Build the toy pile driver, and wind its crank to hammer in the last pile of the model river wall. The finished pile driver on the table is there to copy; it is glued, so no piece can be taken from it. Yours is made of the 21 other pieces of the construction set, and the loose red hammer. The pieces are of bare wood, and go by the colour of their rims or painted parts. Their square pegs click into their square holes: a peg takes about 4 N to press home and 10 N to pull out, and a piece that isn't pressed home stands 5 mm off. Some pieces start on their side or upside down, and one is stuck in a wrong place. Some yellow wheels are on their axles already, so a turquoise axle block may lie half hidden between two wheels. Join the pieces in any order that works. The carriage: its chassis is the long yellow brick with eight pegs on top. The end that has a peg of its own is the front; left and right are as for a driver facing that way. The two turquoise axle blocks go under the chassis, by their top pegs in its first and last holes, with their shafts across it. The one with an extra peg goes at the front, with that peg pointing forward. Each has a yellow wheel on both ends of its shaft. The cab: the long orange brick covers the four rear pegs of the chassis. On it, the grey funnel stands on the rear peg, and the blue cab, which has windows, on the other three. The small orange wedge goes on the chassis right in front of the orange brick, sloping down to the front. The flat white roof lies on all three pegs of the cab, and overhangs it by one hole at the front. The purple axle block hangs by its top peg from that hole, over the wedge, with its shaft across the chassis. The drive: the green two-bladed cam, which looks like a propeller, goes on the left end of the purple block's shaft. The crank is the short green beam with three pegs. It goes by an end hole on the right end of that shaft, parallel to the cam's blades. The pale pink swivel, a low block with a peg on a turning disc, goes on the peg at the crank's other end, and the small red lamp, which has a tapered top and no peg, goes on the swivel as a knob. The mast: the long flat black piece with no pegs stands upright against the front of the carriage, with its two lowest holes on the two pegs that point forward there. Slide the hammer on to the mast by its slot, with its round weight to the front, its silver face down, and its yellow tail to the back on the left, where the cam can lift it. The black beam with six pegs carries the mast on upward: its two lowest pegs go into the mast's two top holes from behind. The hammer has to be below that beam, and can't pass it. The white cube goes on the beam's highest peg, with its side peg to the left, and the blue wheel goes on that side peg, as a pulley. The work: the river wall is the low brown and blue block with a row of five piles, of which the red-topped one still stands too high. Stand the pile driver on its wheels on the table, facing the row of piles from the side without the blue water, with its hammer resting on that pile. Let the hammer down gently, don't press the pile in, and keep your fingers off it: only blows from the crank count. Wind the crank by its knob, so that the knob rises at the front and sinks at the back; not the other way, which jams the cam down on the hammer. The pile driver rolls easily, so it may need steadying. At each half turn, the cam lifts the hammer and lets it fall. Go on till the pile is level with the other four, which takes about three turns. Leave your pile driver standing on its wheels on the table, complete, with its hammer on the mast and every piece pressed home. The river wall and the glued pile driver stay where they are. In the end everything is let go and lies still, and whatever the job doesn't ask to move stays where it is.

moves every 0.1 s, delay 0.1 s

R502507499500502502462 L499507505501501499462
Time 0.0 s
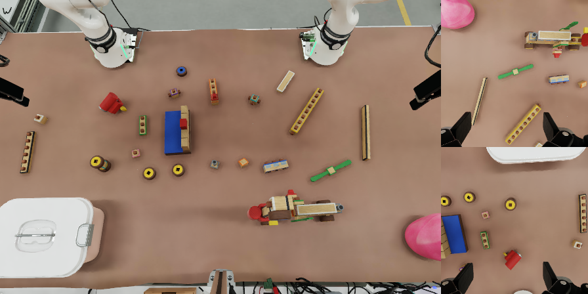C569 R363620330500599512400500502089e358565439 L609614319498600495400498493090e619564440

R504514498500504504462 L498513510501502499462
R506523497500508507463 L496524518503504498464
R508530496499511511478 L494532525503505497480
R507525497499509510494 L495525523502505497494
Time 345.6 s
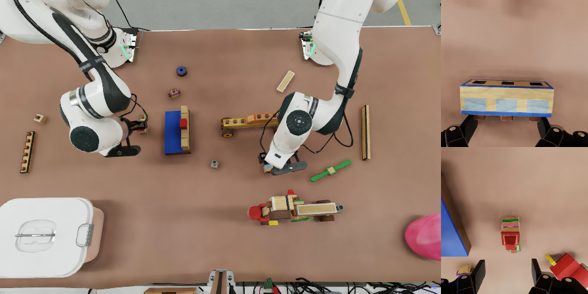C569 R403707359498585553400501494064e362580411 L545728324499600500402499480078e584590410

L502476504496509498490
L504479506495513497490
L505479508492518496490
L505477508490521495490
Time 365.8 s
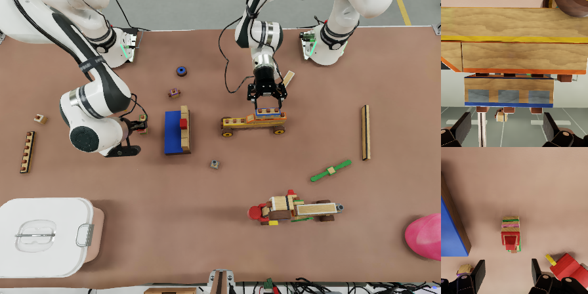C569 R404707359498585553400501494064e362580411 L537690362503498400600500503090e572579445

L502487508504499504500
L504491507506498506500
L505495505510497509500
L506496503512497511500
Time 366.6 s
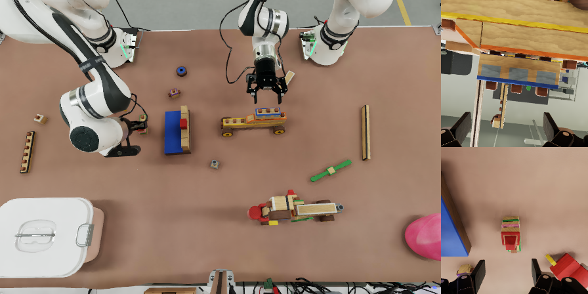C569 R404707359498585553400501494064e362580411 L536685364502514401599514504090e588569448

L506492503518494518500
L506492503520493519500
L506491502521491520462
L505491501521491520462
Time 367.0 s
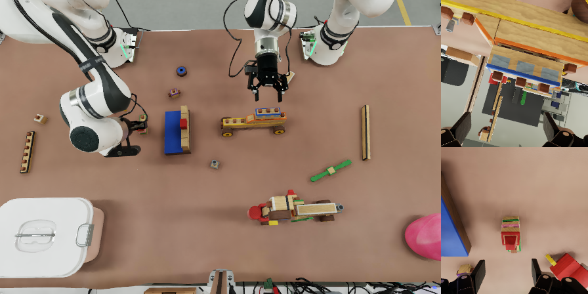C569 R404707359498585553400501494064e362580411 L536683364502532405595528512089e600565451

L505491500521490520464
L504492500521489520480
L503493500521488519495
L501494500521488519500
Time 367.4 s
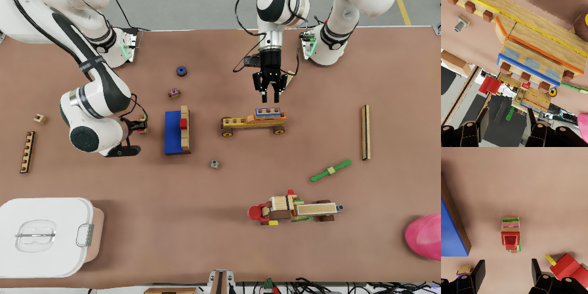C569 R404707359498585553400501494064e362580411 L537681364503549413588540525053e610562454

L499494499521487518500
L497494498521486518500
L495494496521485517500
L494495495520485517500
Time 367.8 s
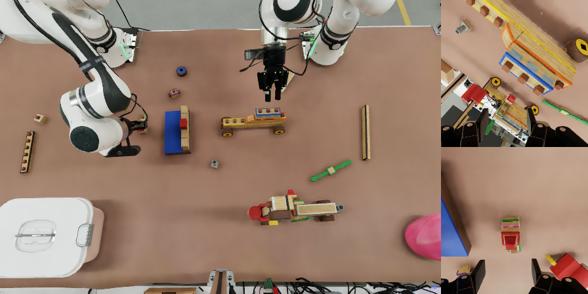C569 R404707359498585553400501494064e362580411 L539679365503566425577546544053e618561456

L494496494519484516500
L494497494519483516500
L494498494519482515500
L494499494519482515500
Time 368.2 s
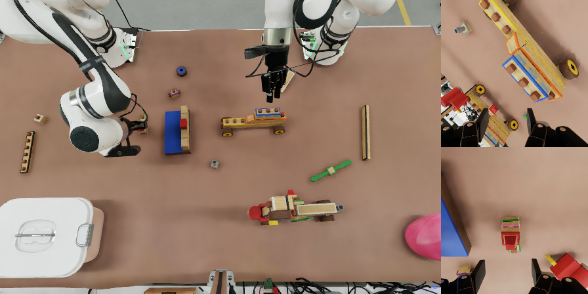C569 R404707359498585553400501494064e362580411 L539679366503582442560545567053e621561456

L493500494519481513500
L493501494518481513500
L491502494518480511500
L491504494518480510500
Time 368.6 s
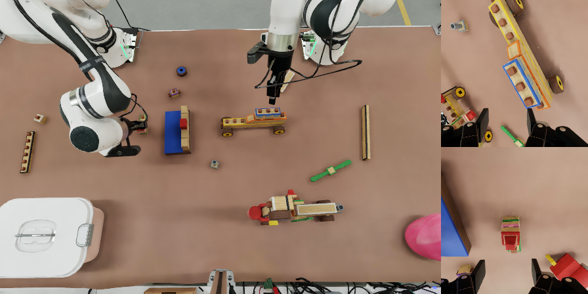C569 R404707359498585553400501494064e362580411 L540679365501590457544538582053e622561455

L491507494519479508500
L491509493519479506500
L490512491520479504500
L488514490520479503500
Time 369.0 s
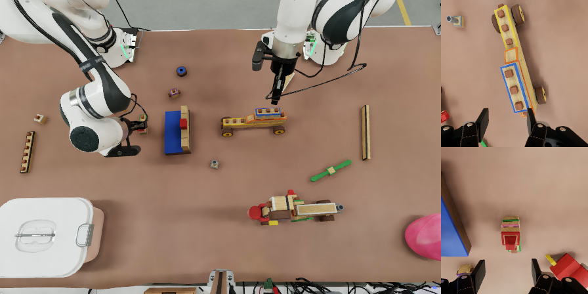C569 R404707359498585553400501494064e362580411 L541679367499597478521522595053e621562453

L487515489518480502500
L487514489516481500500
L487514489513484499500
L488514490511487499500
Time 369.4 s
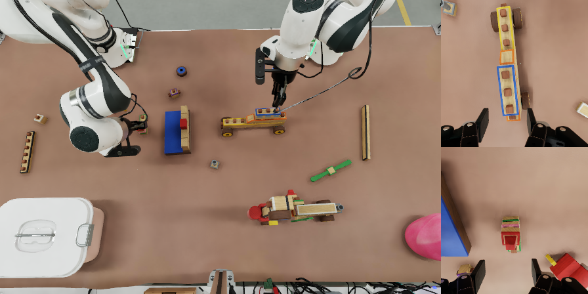C569 R404707359498585553400501494064e362580411 L541681367499600494504506600053e616562449

L488515490507491499500
L489515490505494499500
L490516491503496499500
L490515491502496500500
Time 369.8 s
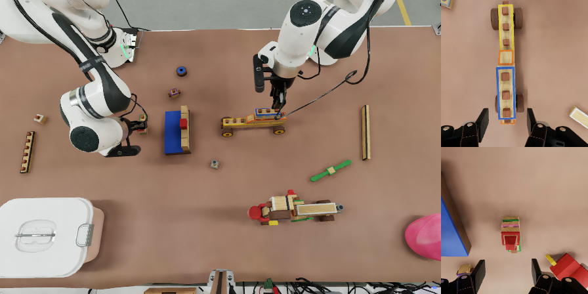C569 R404707359498585553400501494064e362580411 L540684367499600498500502600053e612563447

L490515491502497500500
L490513490501497500500
L490511490501497500500
L490509489501497501500
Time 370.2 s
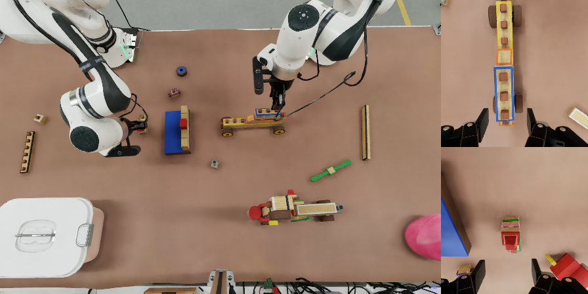C569 R404707359498585553400501494064e362580411 L540686367500600499500501600053e611563447

L489508490501497501500
L489508490501497501500
L490508490501497501500
L492508490
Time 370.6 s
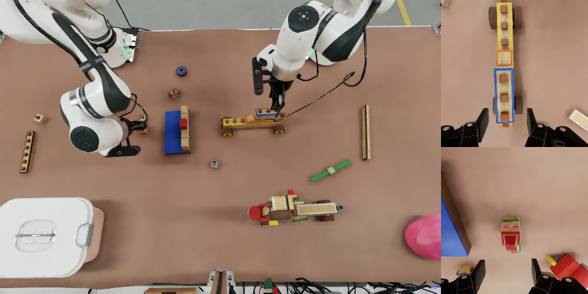C569 R404707359498585553400501494064e362580411 L539686367499600499499501600053e610563446

L494506492
L495504496
L497502499
hold
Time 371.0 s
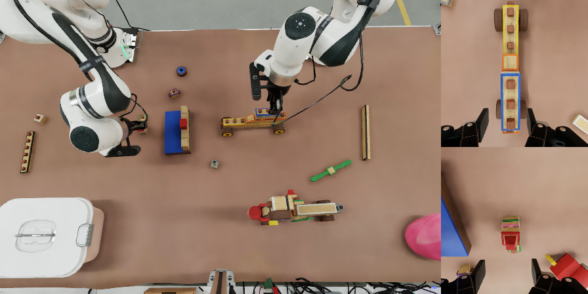C569 R404707359498585553400501494064e362580411 L537688364499600500497500600053e607564444

L501498502
L502497502
L502497502
L502497502
L502497503
L501497503
L501497503
L501497503
L501502503500500500512
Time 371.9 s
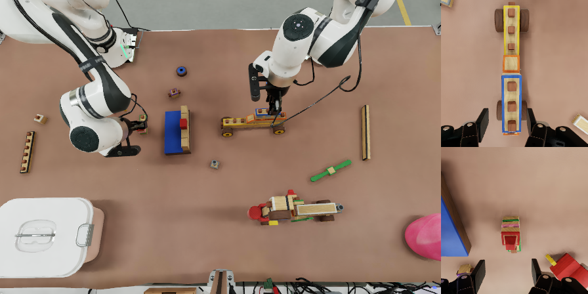C569 R404707359498585553400501494064e362580411 L537688364499600500497500600053e606564444

L502507503500500500512
L502515503500499500511
L501521503
L500527502
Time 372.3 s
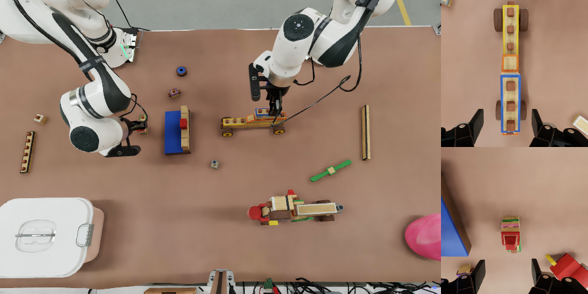C569 R404707359498585553400501494064e362580411 L538690365499600500497500600065e606564444

L500530500
L499528498
L499527497
L498524496
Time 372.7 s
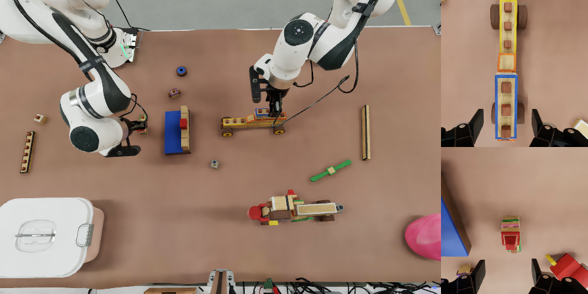C569 R404707359498585553400501494064e362580411 L538694366498600500496500600065e605565443

L498522496
L498520496
L498520497
L498521497
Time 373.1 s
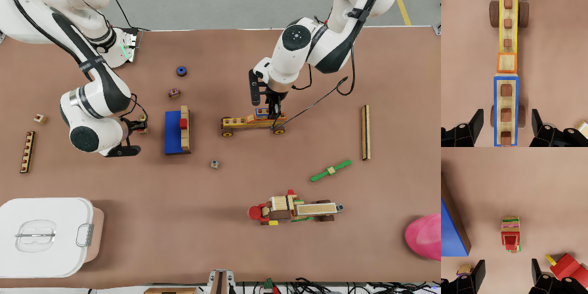C569 R404707359498585553400501494064e362580411 L538698365499600500496500600065e602565442

L498519497
L498518497
L498516497
L499514497
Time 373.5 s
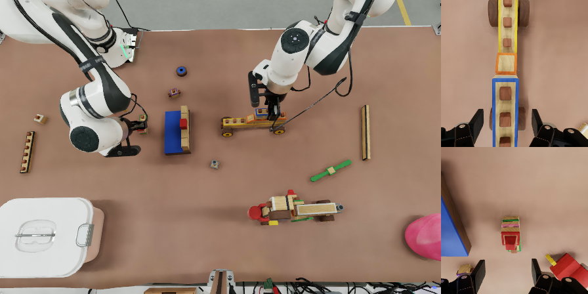C569 R404707359498585553400501494064e362580411 L538700365499600500496500600065e601566441

L499513497
L499512497
L499511497
L499511497
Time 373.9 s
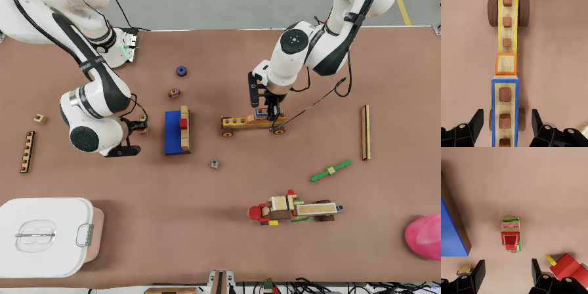C569 R404707359498585553400501494064e362580411 L538700365499600500496500600065e600566441

L499511497
L500508497
L500504498
hold
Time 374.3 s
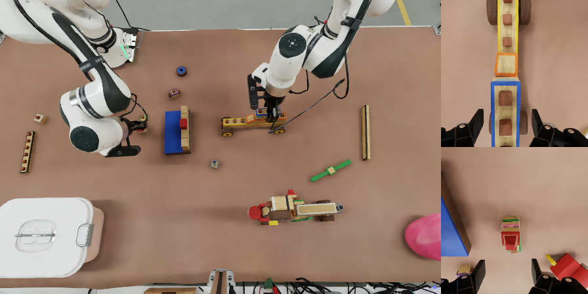C569 R404707359498585553400501494064e362580411 L538704365500600500496500600065e599567440

L498497499
L498496499
L499496499
L500497500
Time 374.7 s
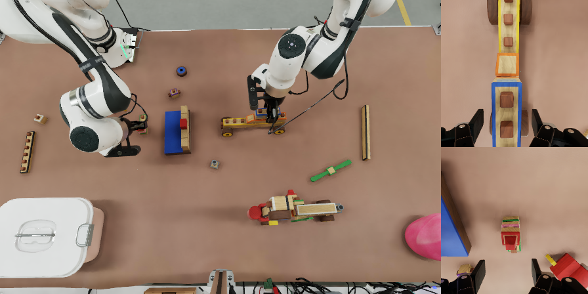C569 R404707359498585553400501494064e362580411 L537704365499600500496500600065e598567440

L500498501
L501499501
L501499502
L501499502
L501499502
L501499502501500499460
L501499501501500499460
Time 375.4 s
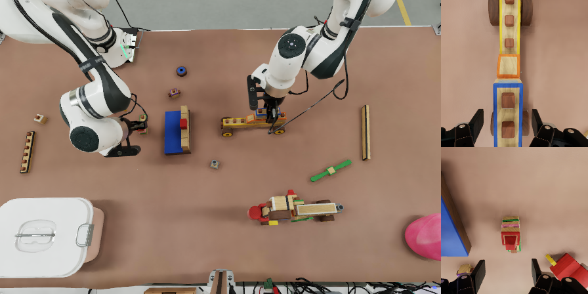C569 R404707359498585553400501494064e362580411 L537703364499600500496500600064e598567440

L500499501500500500460
L500499500500500500460
L500499500500500500468
L500500501500500500469
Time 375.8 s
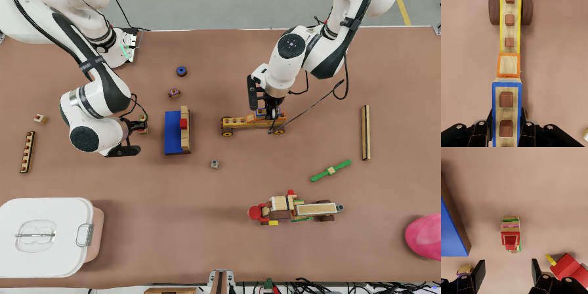C569 R404707359498585553400501494064e362580411 L537703364500600500496500600032e598567440

L500500501500500500469
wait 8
L501499500501500501490
L501499500503500503490
L503504503503500502490
L505510505503500500490
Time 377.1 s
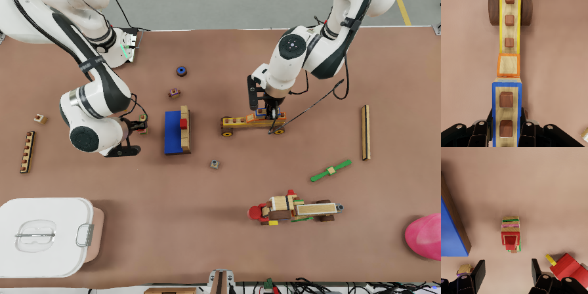C569 R404707359498585553400501494064e362580411 L537703365499600501496499600032e598567440

L507515507503501498490
L509521509504501498490
L512526511504500497490
L514531513505500496490
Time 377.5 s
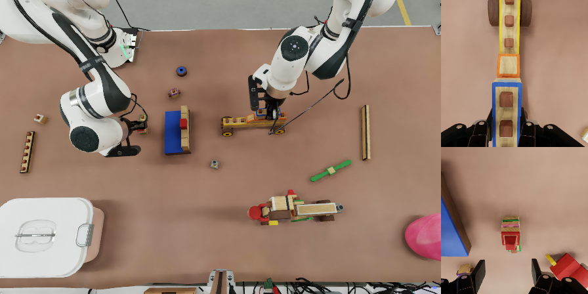C569 R404707359498585553400501494064e362580411 L538703365498600502496498600032e598567439

L515536516505500495490
L516541518505500494490
L515540518505500494490
L514539517505500494490
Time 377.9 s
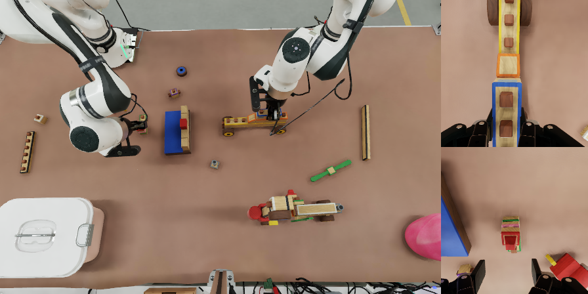C569 R404707359498585553400501494064e362580411 L539704365498600503496497600032e598567439

L504517507502500498490
L495497498499500501490
L495497498
L495497498
L497497497
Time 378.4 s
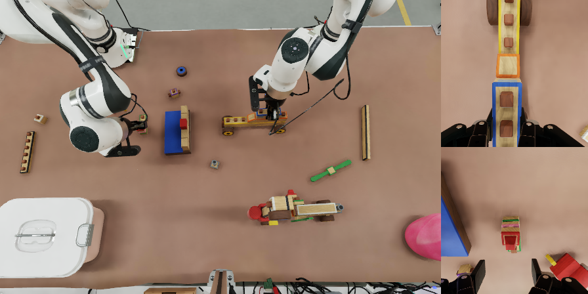C569 R404707359498585553400501494064e362580411 L538705366498600503497497600032e598567439

L498497496
L498497495
L498497495
L498497496
L498498497
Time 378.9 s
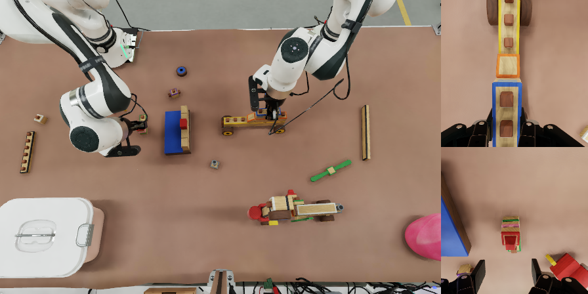C569 R404707359498585553400501494064e362580411 L538704365498600503497497600032e598567439

L499499498
L499499500
hold
hold
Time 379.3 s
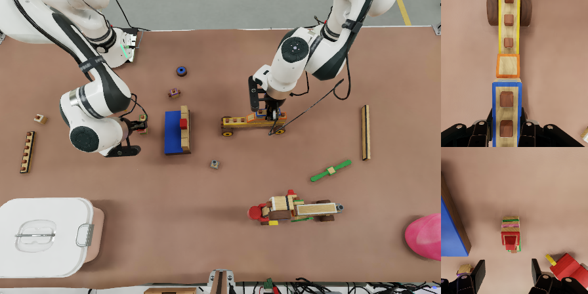C569 R404707359498585553400501494064e362580411 L537704365497600502496497600032e598567439

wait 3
L501499501
L500498501
L500498501500500500532
L500498501500500500532
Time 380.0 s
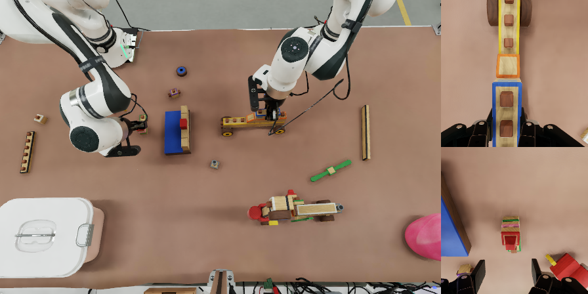C569 R404707359498585553400501494064e362580411 L537704365497600502496498600032e598567439

L500498501500500500532
L501498502500500500523
L503501503501500499512
L503503504
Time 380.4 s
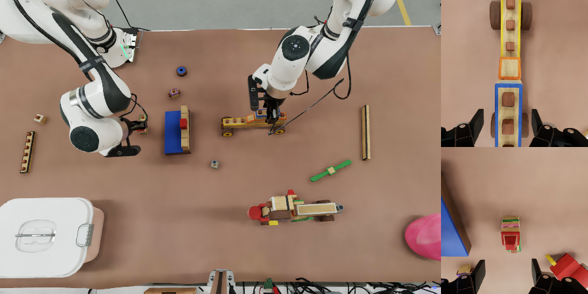C569 R404707359498585553400501494064e362580411 L537702364496600502496498600064e599567439

L504504504
L503504503
L503504502
L502503501
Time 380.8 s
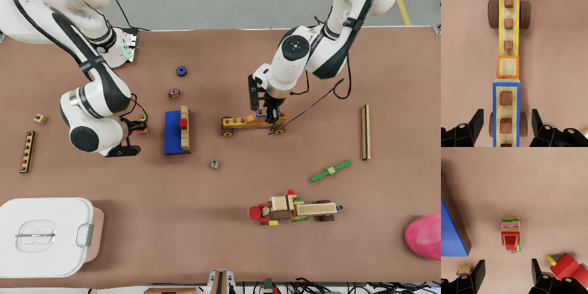C569 R404707359498585553400501494064e362580411 L537703365497600502496497600065e599567439

L501502500
hold
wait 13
L500493499
L500484498
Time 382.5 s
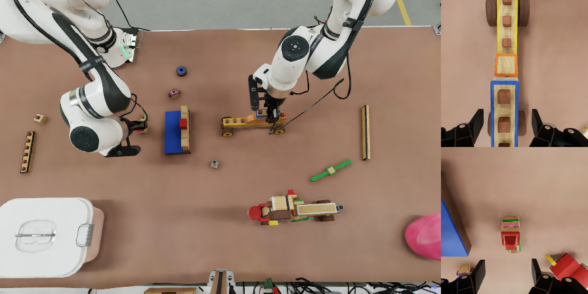C569 R404707359498585553400501494064e362580411 L538703365498600503496497600065e599567439

L500471498
L501459499
L498455497500502503488
L496455496500504505488
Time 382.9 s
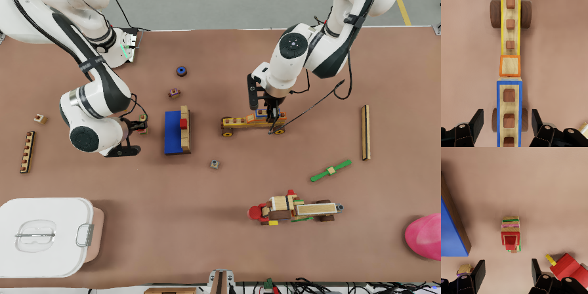C569 R404707359498585553400501494064e362580411 L536697363499600503496497600064e600566440

L489464488501506506488
L482474481501508507500
L474486475502509507500
L467495471502509507500
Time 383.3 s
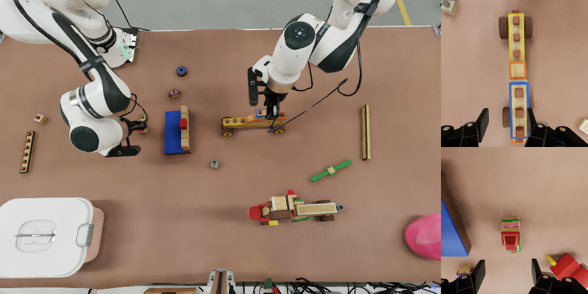C569 R404707359498585553400501494064e362580411 L533687358495600502502499600052e601566440

L462505469503509506500
L460511467503508506500
L459514467503507506500
L460513466502507506500
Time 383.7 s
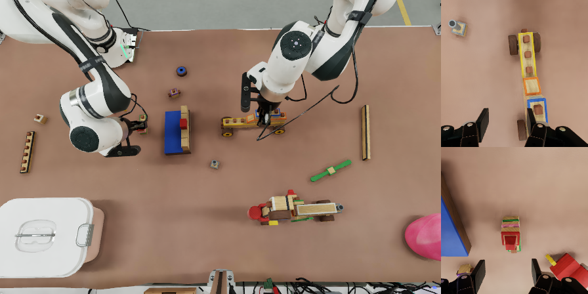C569 R404707359498585553400501494064e362580411 L526688351491600503508498600052e596569436

L462512467502507506500
L462510468502507506500
L463509470502507506500
L464509470502506506500
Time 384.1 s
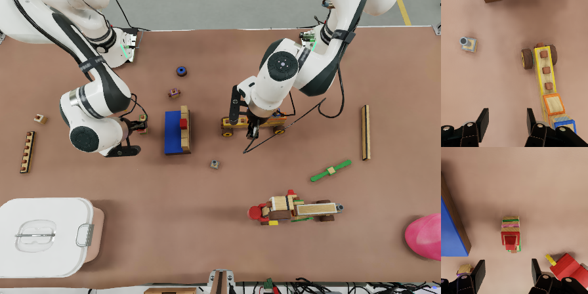C569 R404707359498585553400501494064e362580411 L515693341489599503515498599052e586576428

L464509471502506506500
L465509472502506507500
L465510473502506507500
L465510473502506507500
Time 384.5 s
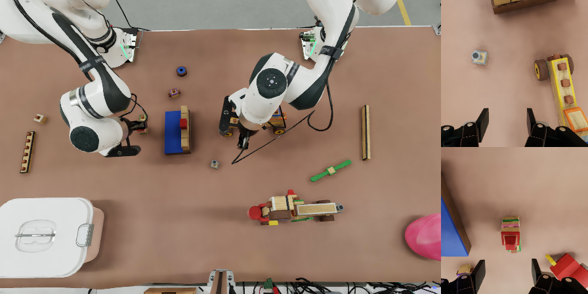C569 R404707359498585553400501494064e362580411 L508696333486599504519498598052e581584421

L466510474502506507500
L466510475502507507500
L466511476501507507500
L466512477501507507500
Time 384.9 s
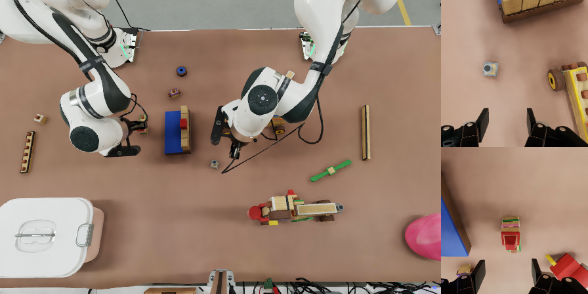C569 R404707359498585553400501494064e362580411 L501701327484599505524498597052e577592415

L466515478501507508500
L467516480501507508500
L474511485502505507500
L477512489502505507500
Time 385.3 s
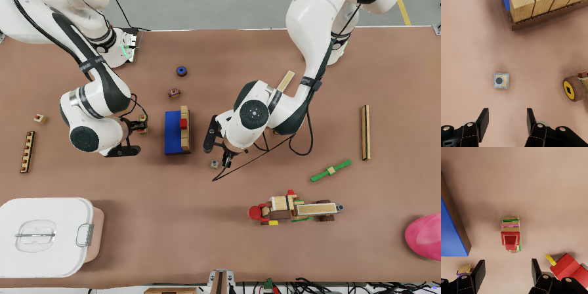C569 R404707359498585553400501494064e362580411 L494707322482598506528499596052e574600410

L479511493501505507500
L480511495501505507500
L482509496501504507500
L483506496500503507500
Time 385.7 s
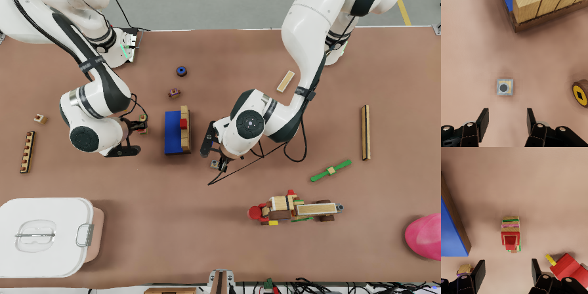C569 R404707359498585553400501494064e362580411 L492712321480598508531499595052e572605407

L485504496500502506500
L485503496500502506500
L486503497500502506500
L486504497500502506500
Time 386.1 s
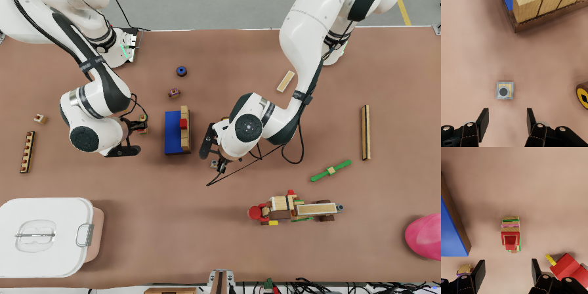C569 R404707359498585553400501494064e362580411 L491714321480598508532499595052e572607406

L486505497500502506500
L487502496499502505500
L487499496499501505500
L488497496499501505500
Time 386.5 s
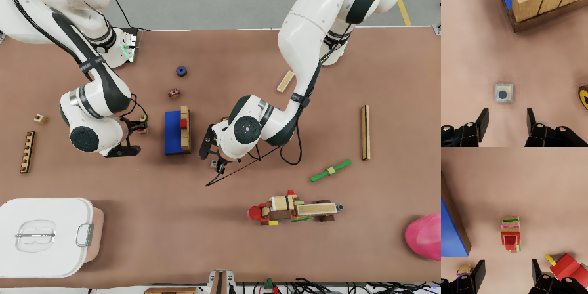C569 R404707359498585553400501494064e362580411 L490716321480598509532498595052e571608406

L488495496499501505500
L489495497500501505500
L489495497500501505500
L491497497500501504500
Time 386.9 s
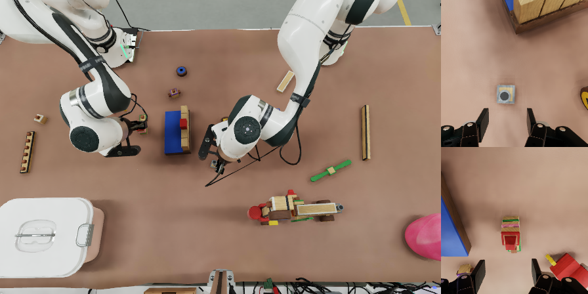C569 R404707359498585553400501494064e362580411 L489716321478597508532499595052e571609405

L494499498500501503500
L497500498
hold
hold
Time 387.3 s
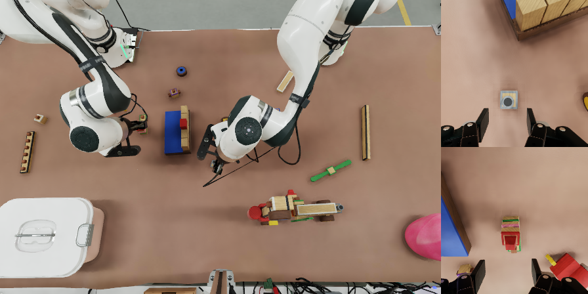C569 R404707359498585553400501494064e362580411 L487715320475597508533500594052e571609405

hold
hold
hold
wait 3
L499505502500500500512
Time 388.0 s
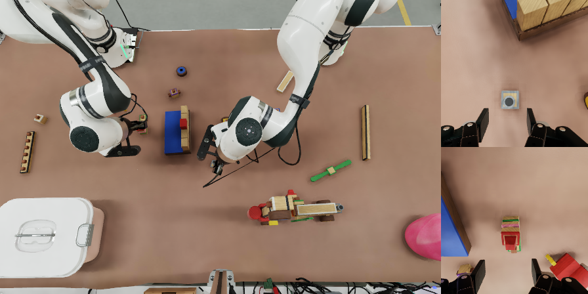C569 R404707359498585553400501494064e362580411 L487715320475596508533500594052e571610405

L498510502500500500512
L497516502500500500512
L496521501
L494524501
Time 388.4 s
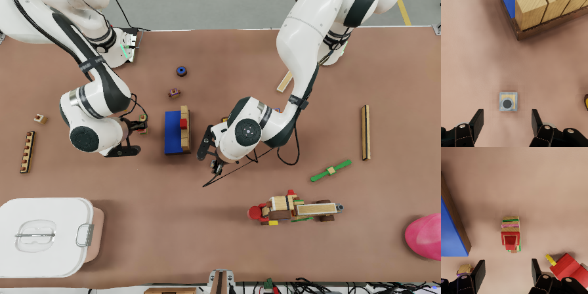C569 R404707359498585553400501494064e362580411 L487718321475596509533500594065e570611405

L494523500
L494517499
L495514498
L495511498
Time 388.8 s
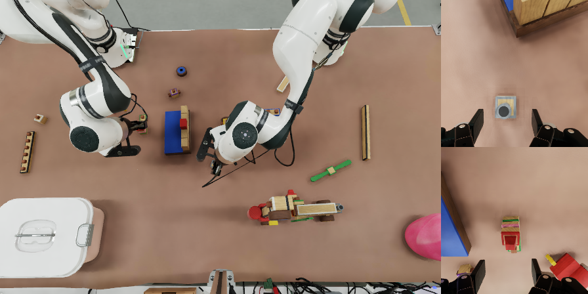C569 R404707359498585553400501494064e362580411 L485725321475596509533499594065e569614404

L495510498
L496509498
L496509498
L496510499
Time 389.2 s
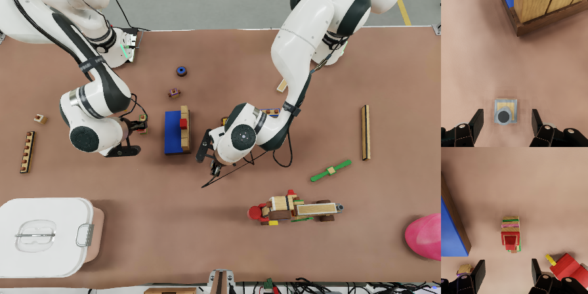C569 R404707359498585553400501494064e362580411 L485727322475596509533500594065e569616403

L496509499
L496508499
L497506498
L497504498
